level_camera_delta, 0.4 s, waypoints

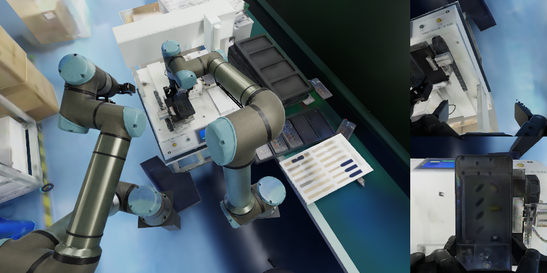R -132 900 697, 0 100 0, -91 0 -41, 75. L -336 671 540, -5 88 47, -100 -1 -9, 88. Camera 1097, 0 89 46, 100 0 0

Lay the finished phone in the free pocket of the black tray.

R641497441501504500460
